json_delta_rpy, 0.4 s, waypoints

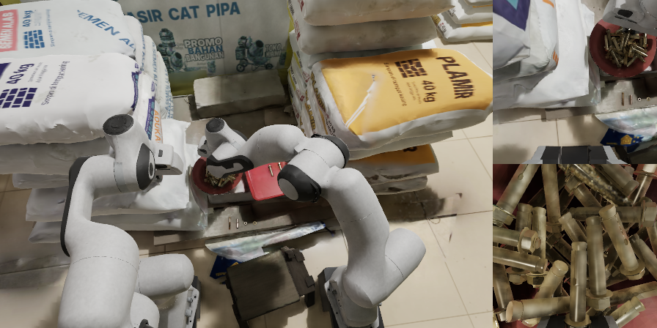R 531 134 149, 5 -1 -100, 32 95 1, 14. L 302 322 473, 5 0 -100, -3 -100 0, 17. Camera -152 43 1302, 50 -1 -87, -5 -100 -2

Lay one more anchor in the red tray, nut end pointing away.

{"right": {"position": {"x": -1.2, "y": -1.1, "z": 14.1}, "rotation": {"roll": 0.1, "pitch": 0.5, "yaw": 0.0}, "grip": 0.11}, "left": {"position": {"x": 0.2, "y": 0.1, "z": 0.1}, "rotation": {"roll": 0.0, "pitch": -0.1, "yaw": 0.0}, "grip": 0.23}}
